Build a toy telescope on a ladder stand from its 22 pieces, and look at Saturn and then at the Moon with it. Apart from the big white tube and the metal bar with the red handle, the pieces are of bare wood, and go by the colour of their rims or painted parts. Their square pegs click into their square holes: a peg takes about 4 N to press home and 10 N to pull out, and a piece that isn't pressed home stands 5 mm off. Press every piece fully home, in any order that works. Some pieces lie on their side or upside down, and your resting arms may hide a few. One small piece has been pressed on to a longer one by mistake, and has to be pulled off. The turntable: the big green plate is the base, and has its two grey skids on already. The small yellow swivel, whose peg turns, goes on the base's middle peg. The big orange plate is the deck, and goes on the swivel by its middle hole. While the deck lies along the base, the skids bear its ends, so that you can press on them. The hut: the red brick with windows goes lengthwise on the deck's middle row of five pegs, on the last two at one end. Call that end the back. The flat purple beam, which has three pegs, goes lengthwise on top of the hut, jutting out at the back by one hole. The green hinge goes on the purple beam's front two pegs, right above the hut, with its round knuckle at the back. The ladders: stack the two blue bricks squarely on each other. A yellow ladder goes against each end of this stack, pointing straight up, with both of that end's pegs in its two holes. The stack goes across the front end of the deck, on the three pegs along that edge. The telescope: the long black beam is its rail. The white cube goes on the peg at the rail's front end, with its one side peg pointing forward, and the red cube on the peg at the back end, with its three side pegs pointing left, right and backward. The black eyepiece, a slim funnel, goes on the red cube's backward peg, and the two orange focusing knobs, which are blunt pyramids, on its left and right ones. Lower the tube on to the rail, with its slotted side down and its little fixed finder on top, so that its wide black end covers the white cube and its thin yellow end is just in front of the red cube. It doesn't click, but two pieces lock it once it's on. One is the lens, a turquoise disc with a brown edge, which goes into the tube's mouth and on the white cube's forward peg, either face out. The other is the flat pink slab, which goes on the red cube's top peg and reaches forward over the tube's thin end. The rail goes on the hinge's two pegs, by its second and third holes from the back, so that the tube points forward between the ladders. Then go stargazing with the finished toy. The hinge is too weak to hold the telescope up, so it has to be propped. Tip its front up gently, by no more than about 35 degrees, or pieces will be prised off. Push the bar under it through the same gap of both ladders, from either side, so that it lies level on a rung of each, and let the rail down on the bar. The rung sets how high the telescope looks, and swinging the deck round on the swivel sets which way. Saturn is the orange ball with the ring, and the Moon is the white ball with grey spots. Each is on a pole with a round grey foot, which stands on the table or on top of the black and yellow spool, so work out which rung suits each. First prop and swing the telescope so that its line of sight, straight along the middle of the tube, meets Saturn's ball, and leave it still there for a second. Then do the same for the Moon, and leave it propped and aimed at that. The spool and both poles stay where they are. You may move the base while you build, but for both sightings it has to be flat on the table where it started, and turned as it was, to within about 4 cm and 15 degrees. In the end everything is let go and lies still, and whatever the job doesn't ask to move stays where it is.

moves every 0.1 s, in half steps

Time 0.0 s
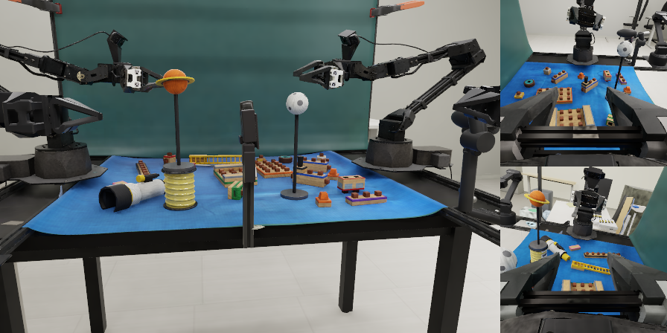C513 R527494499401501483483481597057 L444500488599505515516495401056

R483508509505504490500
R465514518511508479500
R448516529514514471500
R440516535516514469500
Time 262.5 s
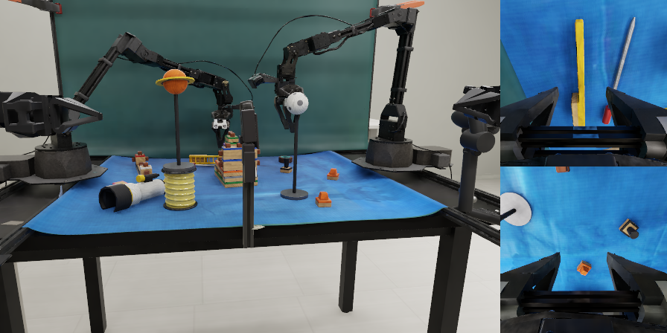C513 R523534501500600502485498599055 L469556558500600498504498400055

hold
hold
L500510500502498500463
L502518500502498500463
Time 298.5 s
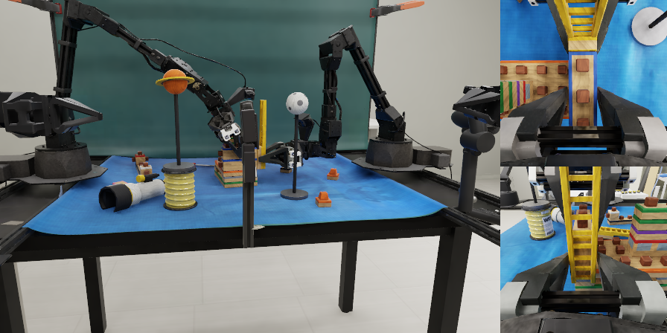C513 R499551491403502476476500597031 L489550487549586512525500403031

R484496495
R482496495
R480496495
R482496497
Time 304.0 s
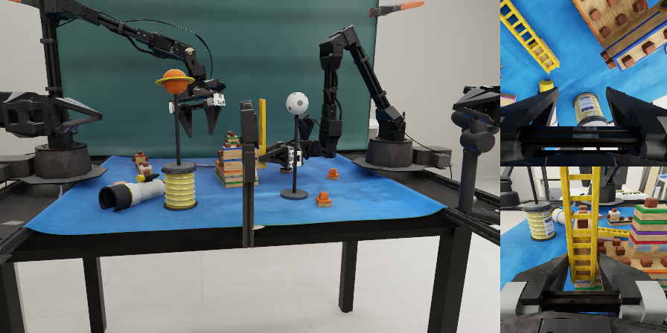C513 R500551491403502476476501597031 L461537487513598487593483467055

L457550526477464519500
L457558524477464519500
L457558524475462519500
L457556520477464517500
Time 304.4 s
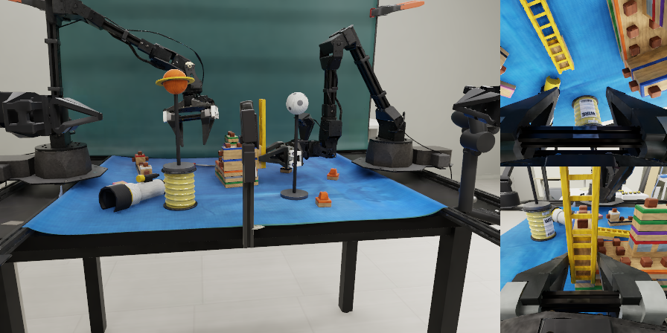C513 R500551491403502476476501597031 L455545492508597476599489490056

L461550514479468515500
L467542508483474513500
L474536503485480509500
L476534499487484509500
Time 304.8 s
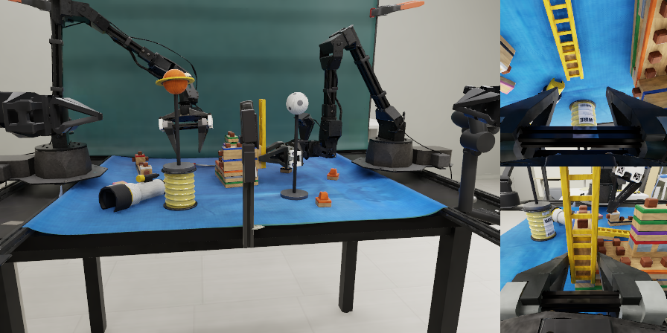C513 R500551491403502476476501597031 L451551495508595469600494506056

L480530495490488507500
L482526495492490508500
L482524495494490508500
L482524495492490508500
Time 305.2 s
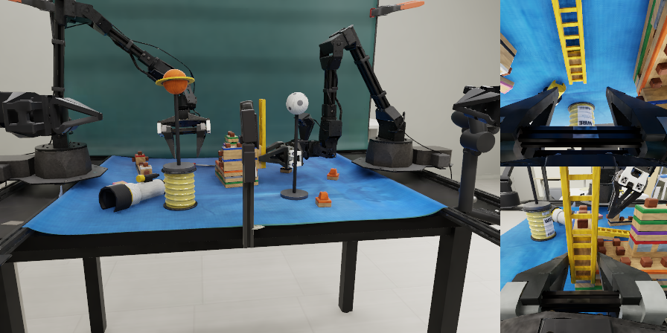C513 R500551491403502476476501597031 L450554495508594467599496511056

L482524495492490506500
L484522495494492506500
L486514495496496506500
L488510493496498506500
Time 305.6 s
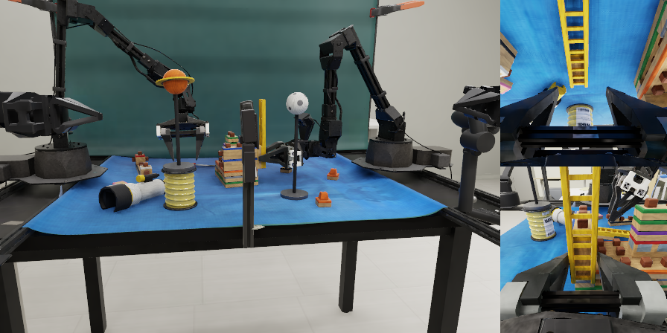C513 R500551491403502476476501597031 L449556495508593465599497515056

L488510493496498506500
L490510493
L490508493
L492506496
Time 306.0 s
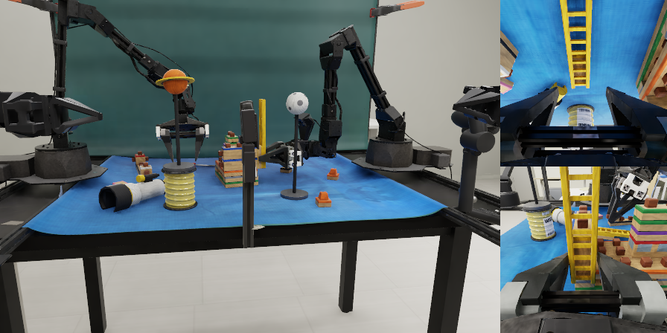C513 R500551491403502476476501597031 L448556495507593464599498515056

L494504496
L496502498
hold
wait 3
L501522490
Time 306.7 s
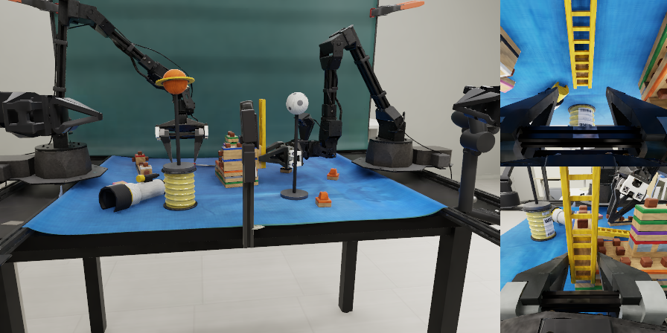C513 R500551491403502476476501597031 L448557494506593463599500516056

L501540484502500500500
L503538484
L505532482
L505528482
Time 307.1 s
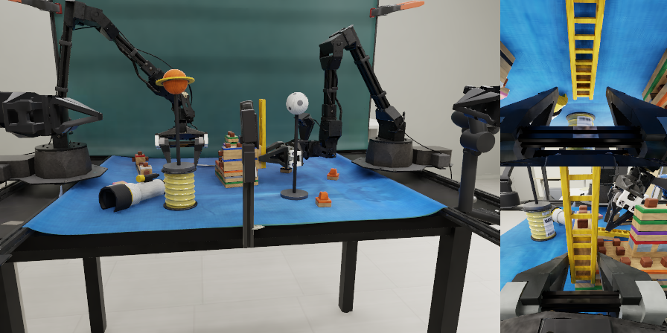C513 R500551491403502476476501597031 L448563493506593464598500518056

L503526484
L503518486
L503516488
L503514488
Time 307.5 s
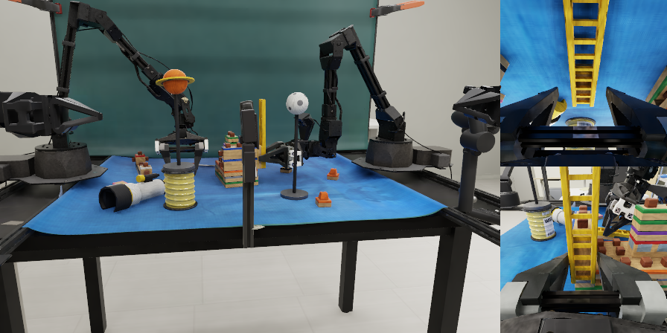C513 R500551491403502476476501597031 L448567492506593464598500518056

L503516486
L503516486
L503516486
L503510490
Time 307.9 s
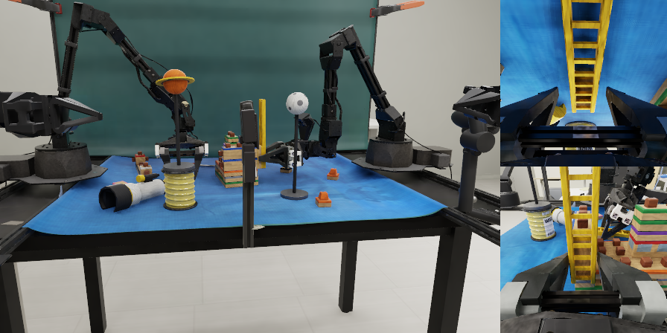C513 R500551491403502476476501597031 L448569491506593464598500518056

L503504490
L502502492
L500502492
L500500492
L502500492
L502500494
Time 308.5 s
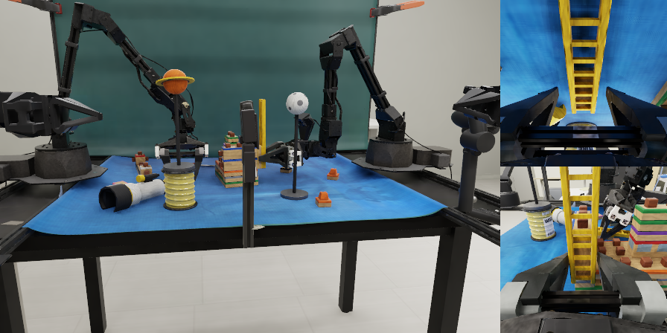C513 R500551491403502476476501597031 L448570490506593464599500517056

hold
hold
hold
hold
L500498500500498500465
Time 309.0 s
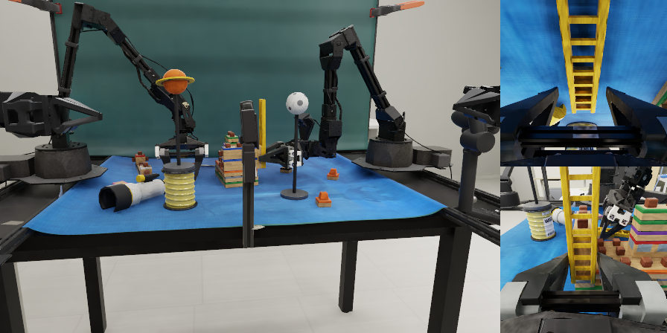C513 R500551491403502476476501597031 L448570490506593464599500516050

L500500500500500500465
L500498500500500500477
L500500502500500500491
L498500500500500502491
L500500500500500500491
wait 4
L500480500
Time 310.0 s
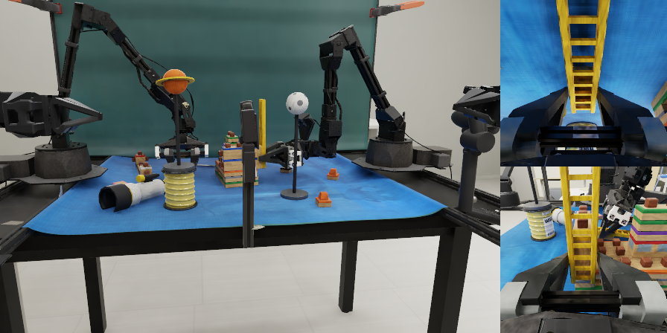C513 R500551491403502476476501597031 L448570489506593464599500516031

L500460502
L504444508507504488490
L507436514513510479490
L505446520518516471490
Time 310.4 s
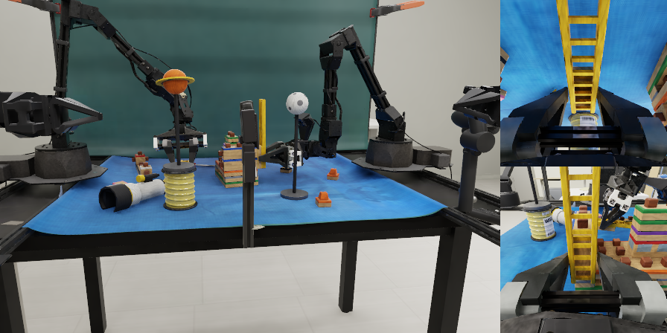C513 R500551491403502476476501597031 L448562490510594467599493511031

L499462524522520469490
L494472528526520469490
L494474532528518470490
L494476532528518470490
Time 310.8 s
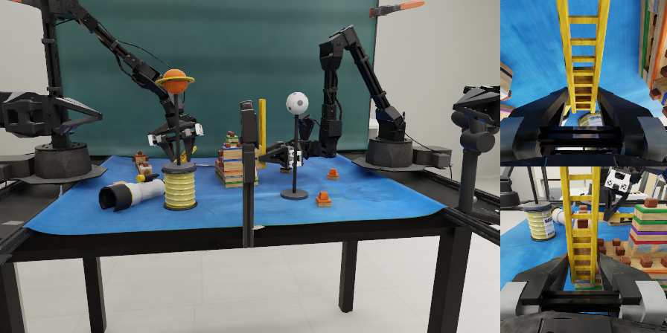C513 R500551491403502476476501597031 L447558493523595478597475495031

L494478532528520470490
L494480532530520472490
L496482530532518474490
L500484530534516474490
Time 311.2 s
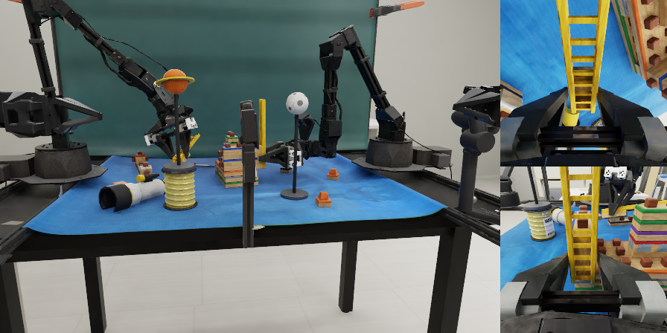C513 R500551491403502476476501597031 L446555497536593491590463476031

L502488528534516474490
L509492523535518476490
L513496521535518478490
L519498513535520480490
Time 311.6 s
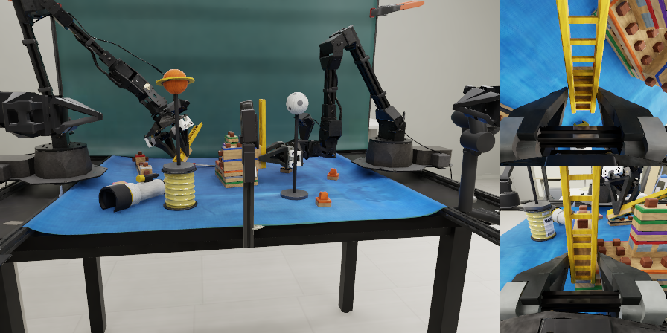C513 R500551491403501476476501597031 L447555501548588505580458458031

L521500511535518480490
L526500507537518480490
L528502504537516482490
L530506500537518482490
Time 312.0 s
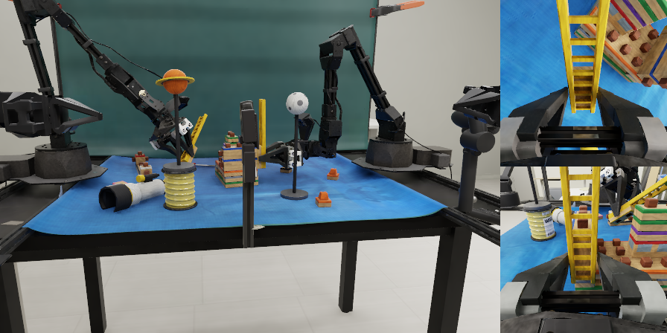C513 R500551491403501476476501597031 L452554502559579517570461440031

L532510496537518482490
L535508490539520480490
L535508486541522480490
L535506478541522480490
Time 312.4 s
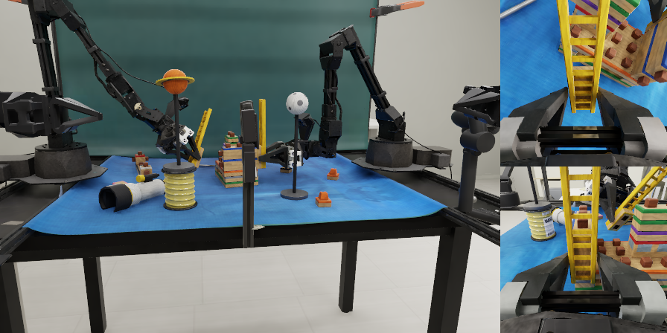C513 R500551491403501476476501597031 L457556500570566526557469424031

L534508472539520480490
L532502466537520480490
L528498464535520478490
L522496461535520478490
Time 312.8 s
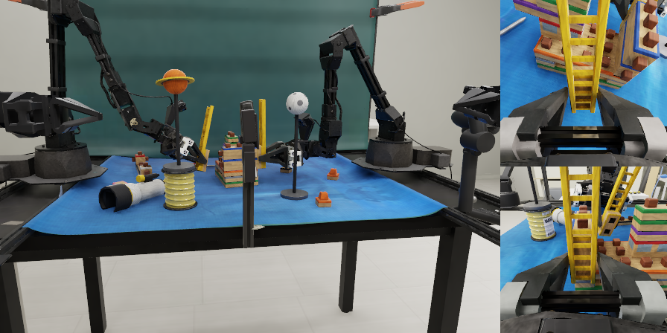C513 R500551491403501476476501597031 L463556494581550530544481412031

L520492459535520478490
L512494471523514485490
L509494474519512487490
L507494478519510487490
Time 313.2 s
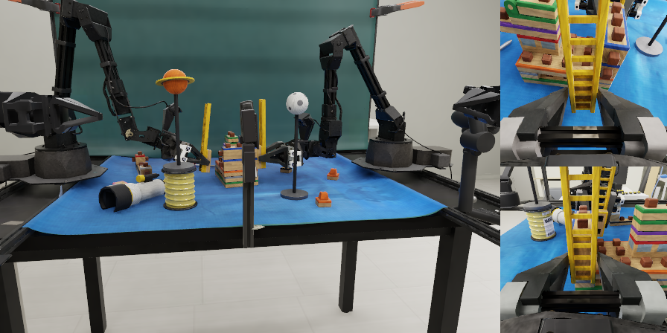C513 R500551491403501476476501597031 L466555489588538529535490407031

L508494472519512487490
L503496480512510493490
L505496486510508495490
L506496492510506495490
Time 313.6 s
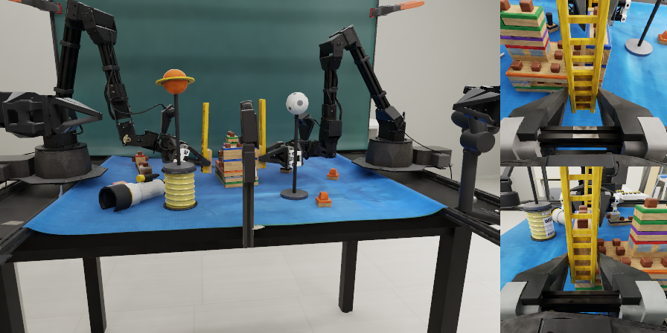C513 R500551491403501476476501597031 L467554485591532526529496404031

L511494489510506493490
L513494487509506490490
L517490485509506490490
L515490489508506492490
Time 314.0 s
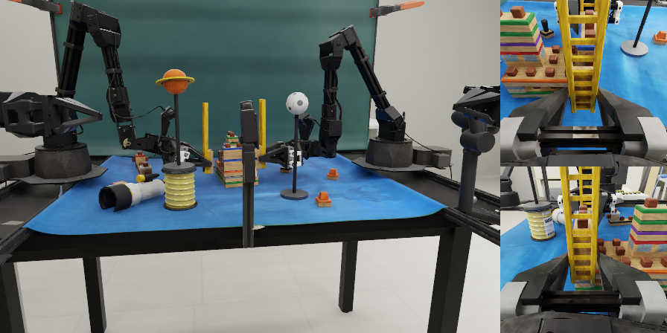C513 R500551491403501476476501597031 L469554483593528525526500403031

L508492492504504494490
L506494496
L504496498
L504496498
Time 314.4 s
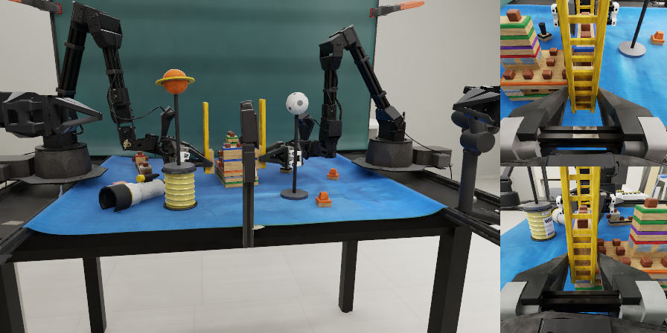C513 R500551491403501476476501597031 L469554483593526524525501403031

L504494498
L504496500
hold
hold
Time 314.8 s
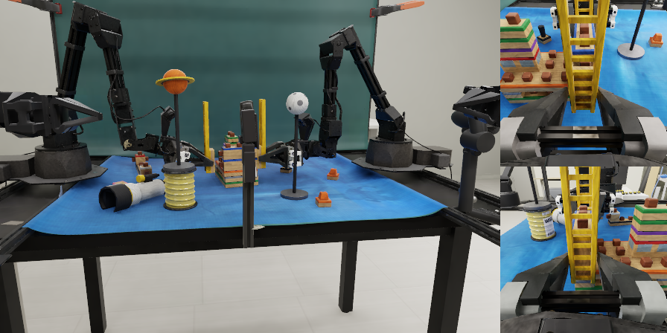C513 R500551491403501476476501597031 L470553483594525524525501403031

hold
hold
L506496500
L510494501498502496490
L514494499496502494490
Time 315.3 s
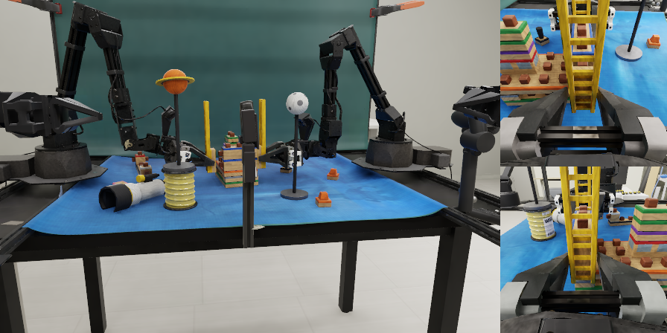C513 R500551491403501476476501597031 L471553482594524522523500403031

L512494501
L510498507
L508498508
L506500508
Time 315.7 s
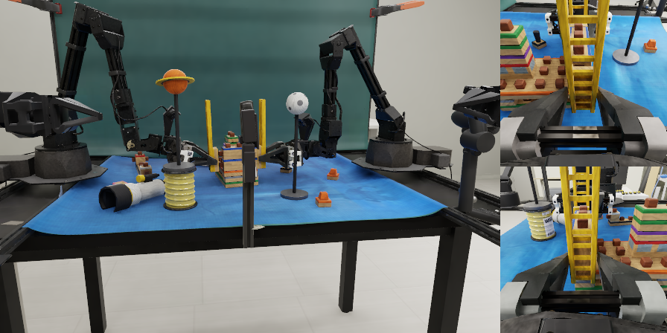C513 R500551491403501476476501597031 L473552481595523522522499403031

L506502508
L506500508
L504500508
L502502508
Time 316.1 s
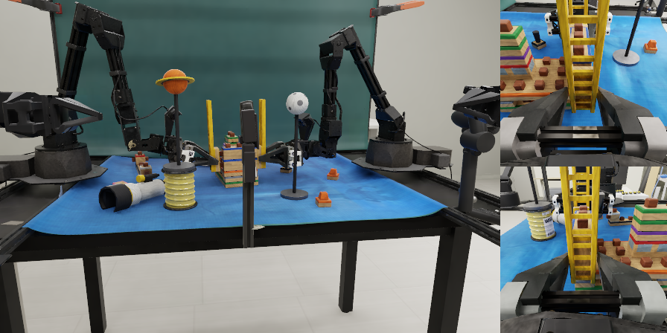C513 R500551491403501476476501597031 L473552481595523521522499403031

L502500508
L502500508
L502498508
L502500508
L502500506
L502500508
L502500506
L502500506
L502498506
L502500504
L502500504
L502498504
L502498504
L502500504
L502498506
L496500504
L490502499500500500490
L488500499
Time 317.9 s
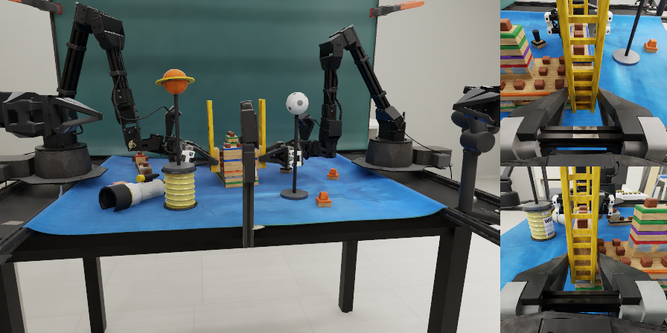C513 R500551491403501476476500597031 L473552482595523522522498403031

L484500499
L478502497
L480502493
L487502489
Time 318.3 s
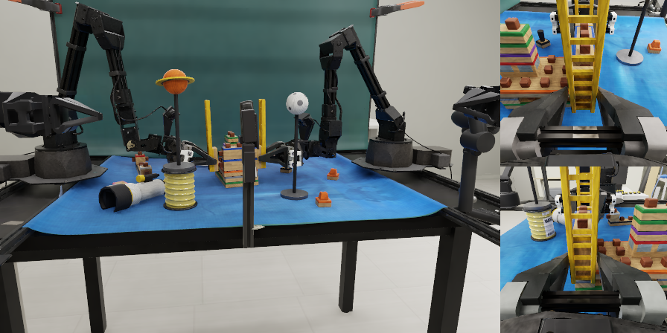C513 R500551491403501476476501597031 L472552483595523523524498403031

L491502487
L491502487
L491502487
L491502487
L493502490
